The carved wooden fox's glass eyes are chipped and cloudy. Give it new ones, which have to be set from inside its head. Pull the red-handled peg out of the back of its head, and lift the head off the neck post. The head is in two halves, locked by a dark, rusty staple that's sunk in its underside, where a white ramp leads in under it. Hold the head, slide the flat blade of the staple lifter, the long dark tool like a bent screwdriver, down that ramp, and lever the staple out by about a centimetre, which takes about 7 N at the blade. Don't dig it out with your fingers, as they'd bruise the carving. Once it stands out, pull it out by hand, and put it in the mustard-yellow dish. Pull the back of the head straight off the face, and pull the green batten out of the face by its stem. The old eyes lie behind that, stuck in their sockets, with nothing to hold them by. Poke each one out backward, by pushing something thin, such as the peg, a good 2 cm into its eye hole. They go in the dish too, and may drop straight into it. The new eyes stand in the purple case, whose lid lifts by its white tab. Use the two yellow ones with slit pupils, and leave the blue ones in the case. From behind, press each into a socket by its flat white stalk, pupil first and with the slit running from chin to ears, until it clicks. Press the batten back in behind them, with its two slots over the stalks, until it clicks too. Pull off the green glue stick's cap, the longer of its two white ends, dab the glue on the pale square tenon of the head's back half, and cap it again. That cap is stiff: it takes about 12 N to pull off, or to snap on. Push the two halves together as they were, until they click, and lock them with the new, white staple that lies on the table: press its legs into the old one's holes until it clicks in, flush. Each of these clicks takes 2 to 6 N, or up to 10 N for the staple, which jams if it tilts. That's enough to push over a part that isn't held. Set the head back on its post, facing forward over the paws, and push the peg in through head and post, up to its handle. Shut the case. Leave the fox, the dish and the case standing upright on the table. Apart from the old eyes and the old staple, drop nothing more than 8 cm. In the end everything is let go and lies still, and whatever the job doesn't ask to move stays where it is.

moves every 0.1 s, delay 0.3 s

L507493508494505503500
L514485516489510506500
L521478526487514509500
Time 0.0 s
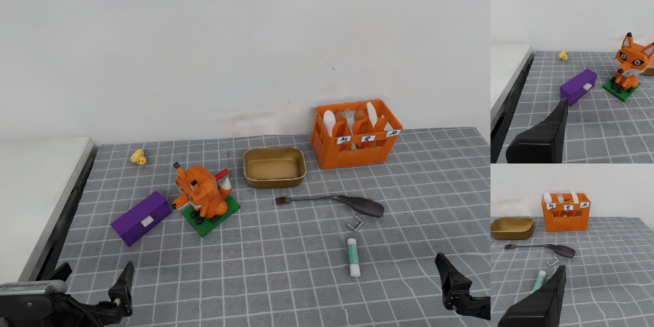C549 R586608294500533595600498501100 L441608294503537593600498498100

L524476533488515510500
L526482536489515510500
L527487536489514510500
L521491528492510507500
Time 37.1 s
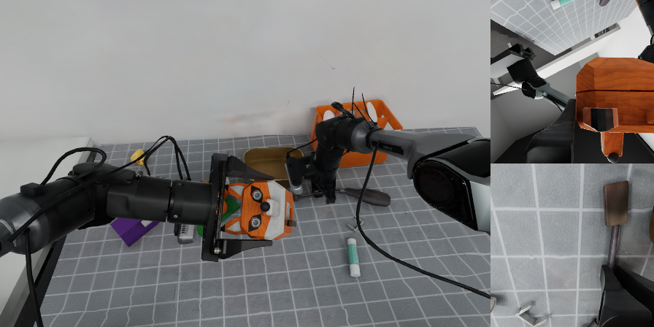C549 R545651353499600500491500600006 L508583305595530506509454588082

R501500498
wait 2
R500500499499500500521
R501500499499500500521
R500500500500500500514
R498499502
R497499502
R497499502
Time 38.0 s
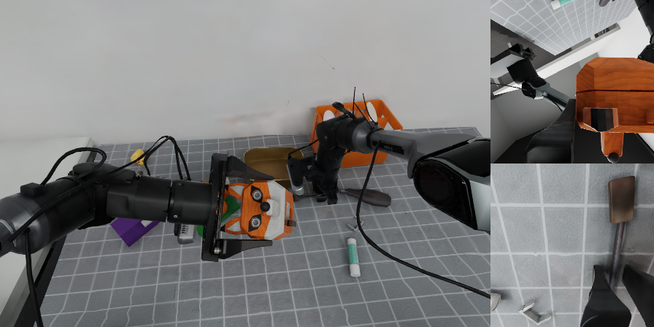C549 R547652352500600498492502600025 L508583305595530506509454588082

R497499502
R498491501
R498483501
R502476495506499496500
R505470491512499493500
R504477488519499493500
R502486490524498494500
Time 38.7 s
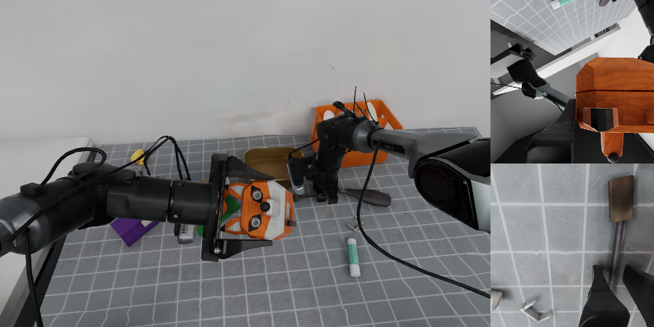C549 R547650352500600498492502600026 L508583305595530506509454588082

R496488495525498501500
R490485500525497506500
R483477505524498512500
R479471507522498515500
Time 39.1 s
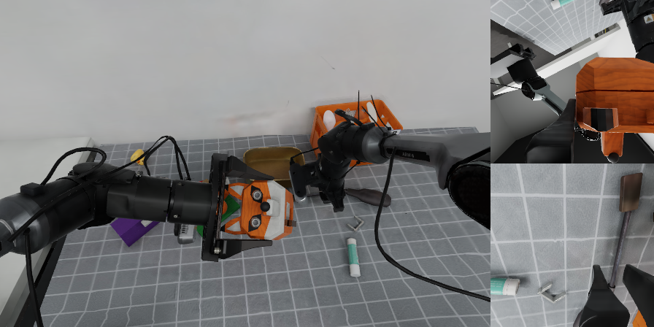C549 R548644346507599515490486598026 L508583305595530506509454588082

R477466507520499518500
R476463506518499520500
R477460501516498521500
R477458497515497522500
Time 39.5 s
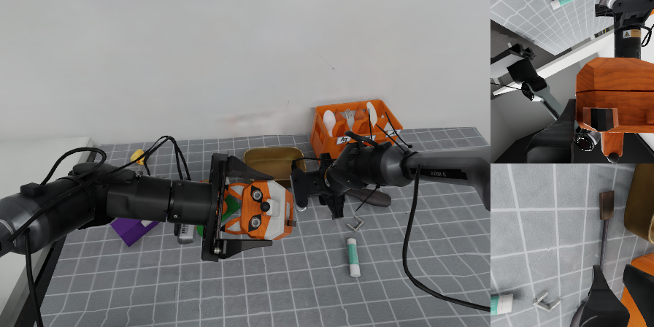C549 R545639347497592539492461592026 L508583305595530506509454588082

R478456489512496523500
R478456482510494523500
R480457475508492523500
R483459470505492523500
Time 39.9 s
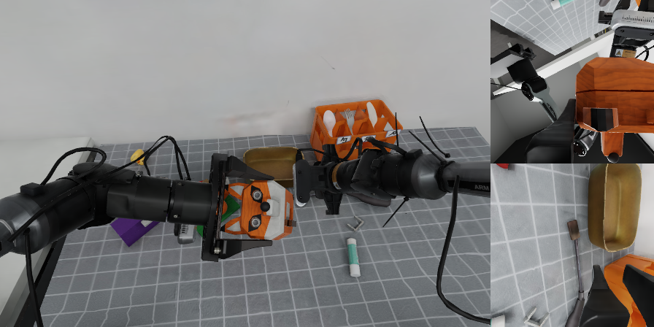C549 R537626346474579555503444582026 L508583305595530506509454588082

R486461465502491522500
R488463461500489521500
R490464458499488520500
R492464457498488521500
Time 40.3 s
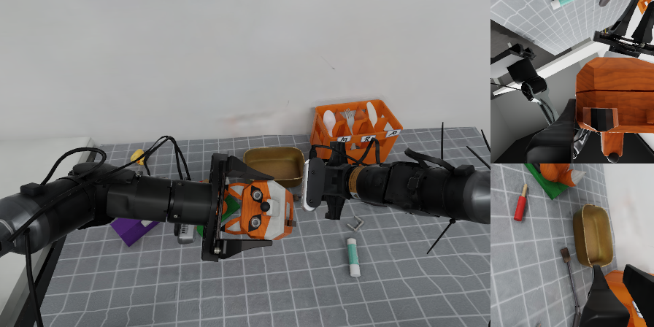C549 R531615339454567558510439579026 L508583305595530506509454588082

R493464454497487520500
R494465452496487519500
R494469453495487516500
R495475457495488513500
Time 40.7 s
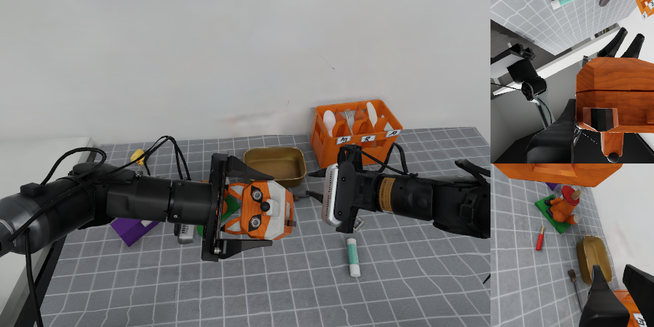C549 R528602324431553550515443581026 L508583305595530506509454588082

R496481463495490511500
R497487473497492507500
R495490479497494505500
R494492482497494505500
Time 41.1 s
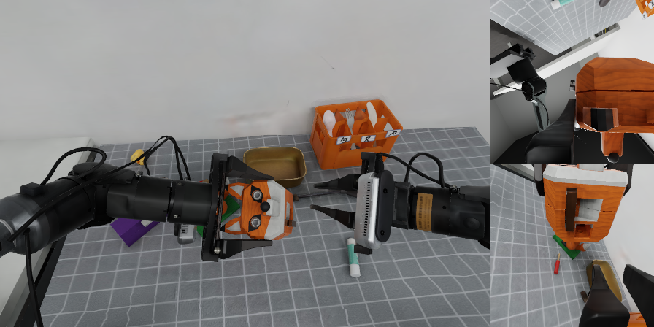C549 R526593310418542538513449585026 L508583305595530506509454588082

R493493483497495504500
R493494484498495504500
R494495486498496503500
R494495487499496503500
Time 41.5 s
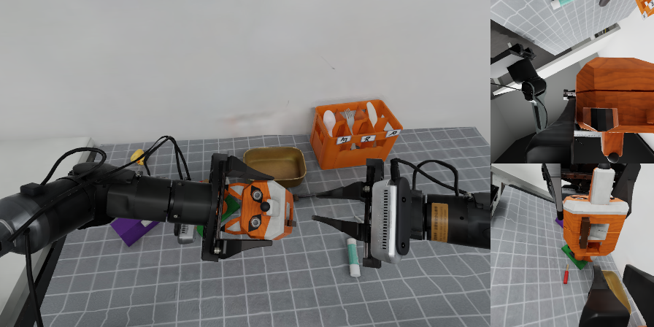C549 R525590305414539533511452587026 L508583305595530506509454588082

R494495488499496503500
R494495489498496503500
R494494489498497503500
R496495491498498503500
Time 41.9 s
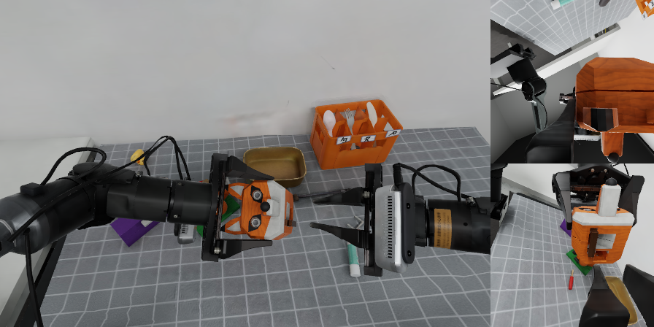C549 R523589302412537529509453588026 L508583305595530506509454588082

R497496494
R498497496
R498497497
R498497497
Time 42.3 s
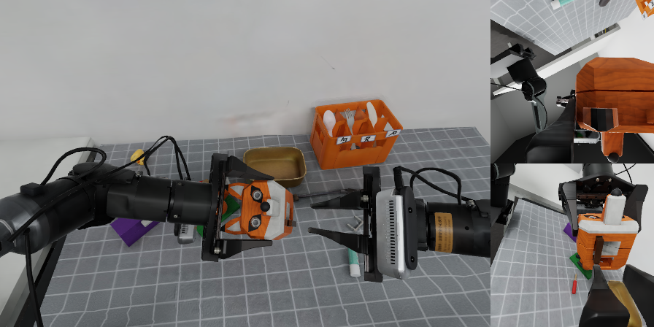C549 R522588300411536526508454588026 L508583305595530506509454588082

R498497497
R499497497
R500498498
hold
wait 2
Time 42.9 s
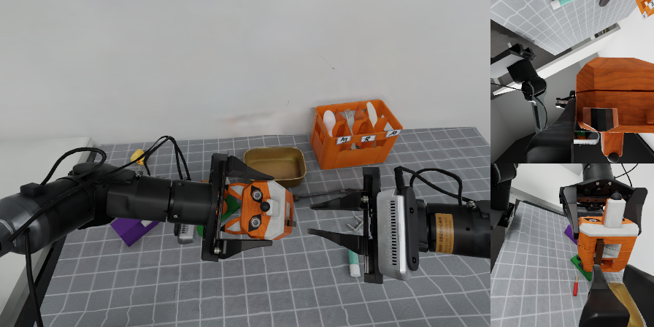C549 R522588299410535526508455589026 L508583305595530506509454588082

hold
R496501499501500499500
R492501498501501498500
R490502500
R491503504500503498500
R492502506
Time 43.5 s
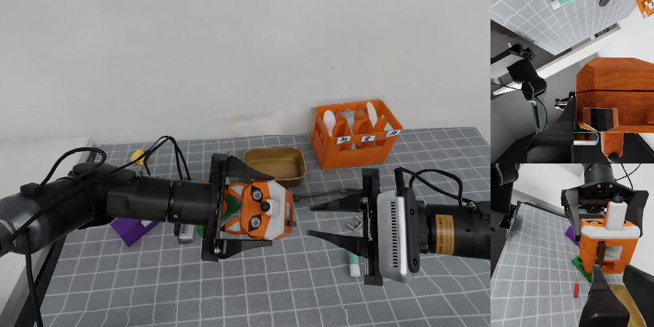C549 R521588298410535525507455589026 L508583305595530506509454588082

R492503507
R492503508
R492502508
R495501507
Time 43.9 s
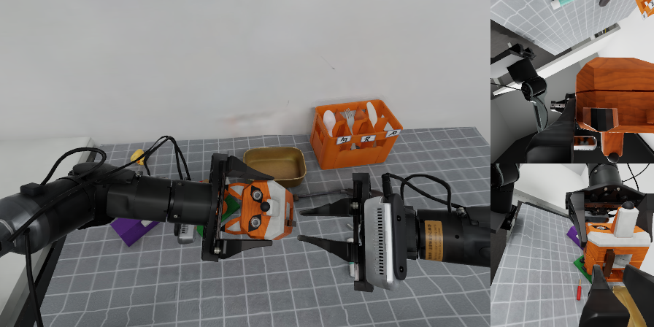C549 R518588297410536525507455589026 L508583305595530506509454588082

R497501507
R498501507
R499500506
R499500506502500499475
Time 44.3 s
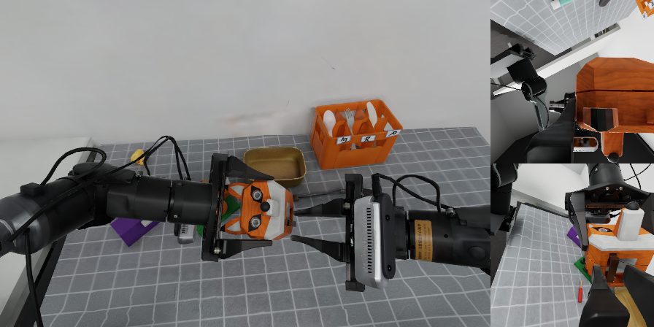C549 R516589297410536526508456590026 L508583305595530506509454588082

R499500506502500499475
R499501505502500499489
R499501502501500499494
R500501501500500499494
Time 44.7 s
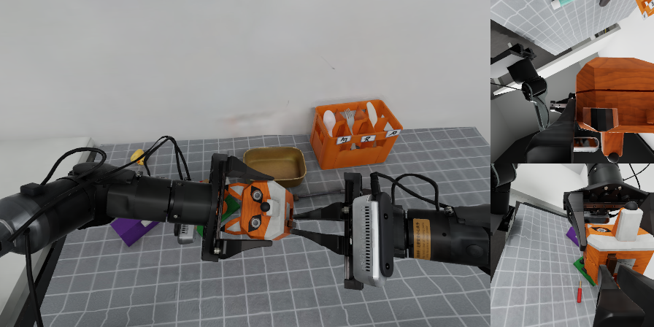C549 R515589298410536526508456589010 L508583305595530506509454588082

R500501501500500499494
hold
hold
hold
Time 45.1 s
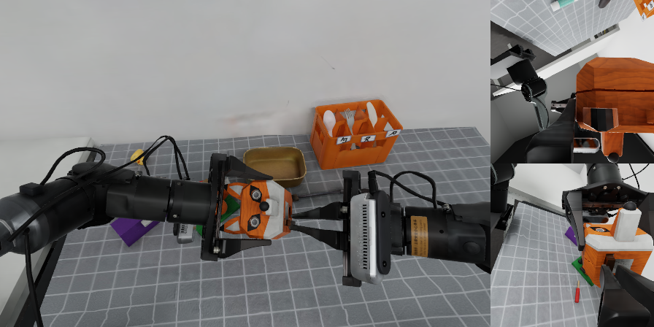C549 R515589299411536526508455589007 L508584306595531507509454588082

hold
R507499499
R513498498
R517497496
R521496496
R522497499500503500494 L498508501507503504490
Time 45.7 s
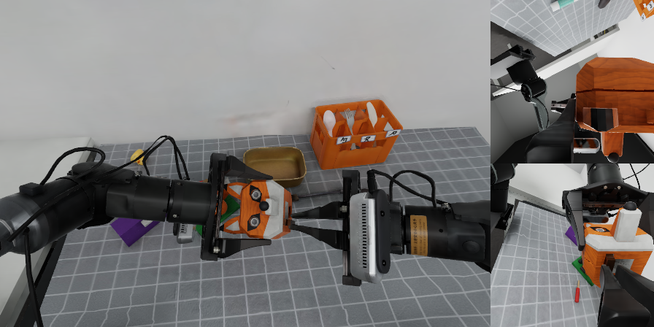C549 R515589298411536526507455589007 L508583306595530506509454588082

R521497501499503501494 L497516501513507507490
R515497507498504501494 L497520501519510509490
R510496511498505502494 L497523502521510510490
R504496521499507502494 L497523501521511510490
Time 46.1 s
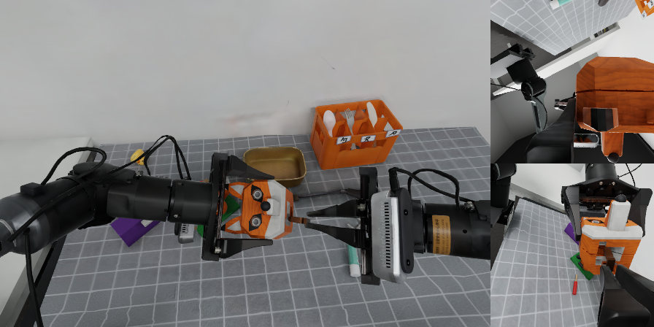C549 R521588299411537528508453588007 L508583305595530506510451587082

R500495531499509503494 L498522502521511509490
R498498540499511503494 L498521502521511509490
R497500544499512502494 L498520502521511508490
R497499532499509502494 L499516501515509507490
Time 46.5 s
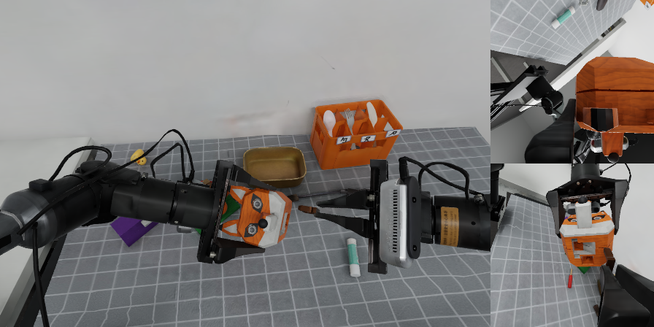C549 R524587304413538532513455588007 L508588305593537502525435572082

R495502531499509501494 L500515501515509506490
R493504533498510501494 L500515500516510506490
R494504528499508500494 L500514500513508505490
R494506530498509500494 L500514500515510506490
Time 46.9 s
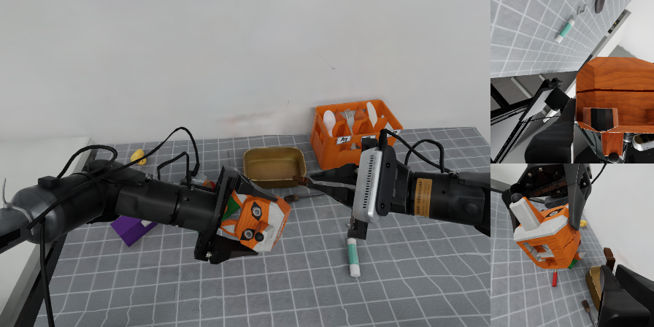C549 R524588317418538542524456587007 L507592304590543499536425555082

R493508533497510500494 L500515500517512507490
R494506525498508500494 L500513501513509505490
R495507525498509500494 L500513500514510505490
R493509526497509500494 L500514500516511506490
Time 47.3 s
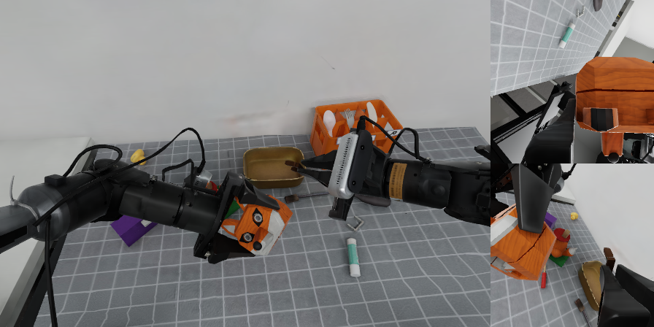C549 R522592327423541549532458585007 L507595304588547497544419539082

R492511530497510499494 L501515500520514506490
R492512530496511499494 L501516500521515506490
R492512528496511498494 L500516500521515506490
R492512526496510499494 L500515500520515506490
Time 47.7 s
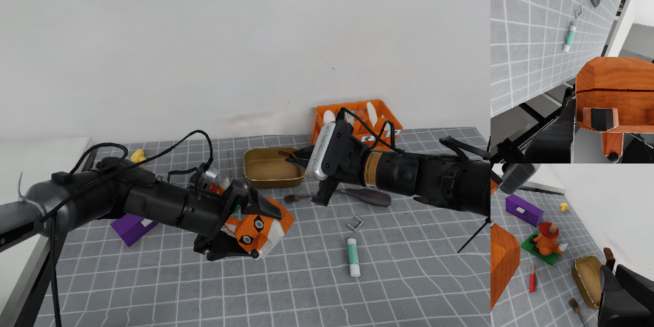C549 R520596337429544555540460583007 L507597303586551494551416520082

R493512523495510499494 L500515501520516506490
R493512522495509499494 L500515501520516506490
R493512520495509499494 L500515501521516506490
R493512519495509499494 L500515501521516506490
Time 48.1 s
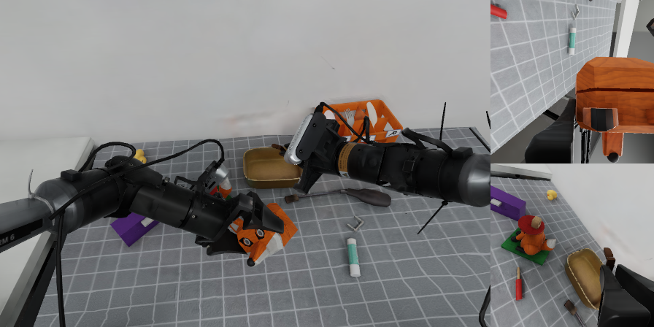C549 R517602346438550561548463579007 L508600301583556491555417493082

R493513518494509499494 L500515502521516506490
R493513517493509499494 L500515503520516506490
R494513516493508499494 L500515504520516506490
R494513515493508500494 L499515504519516506490
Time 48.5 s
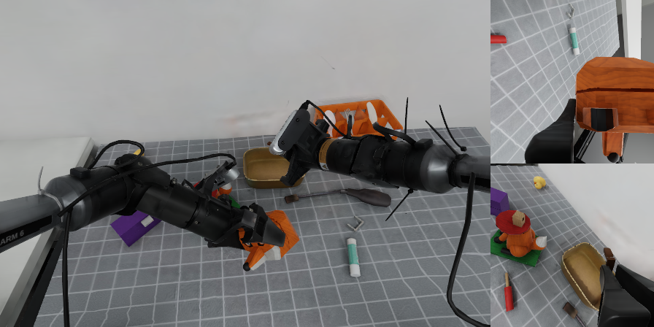C549 R516608353447556564556466576007 L508603300578561489555424466082

R495513514492508500494 L499515504519515506490
R495513513492508500494 L499515504519515506490
R495513513491507500494 L499515505519515506490
R495513513491507501494 L499514505519516506490
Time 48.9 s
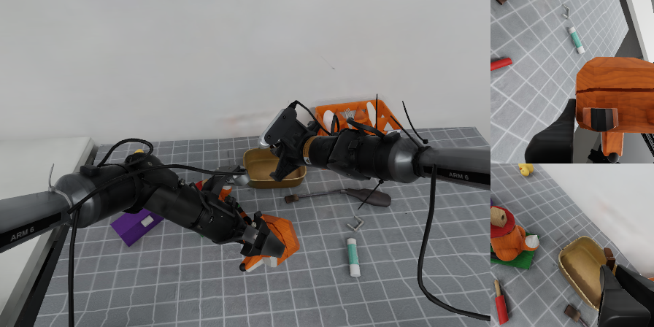C549 R514614359455563564562471573007 L508607300574566488549435442082

R496514512491506501494 L499514506519516506490
R497514513490506501494 L499514506519516506490
R498514513490505501494 L499514506519516505490
R499513513490505502494 L499513507519515505490
